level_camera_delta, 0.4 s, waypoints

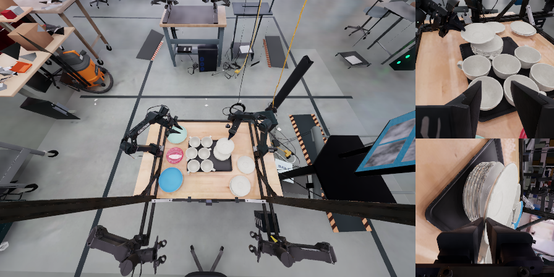R 190 952 423, -43 53 -73, -27 -85 -45, 4. L -218 815 432, 84 47 -28, -30 -2 -95, 32. Camera 1055, 0 91 41, 100 0 0

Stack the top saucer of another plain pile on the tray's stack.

R478518466507499505496 L500500500500500500501
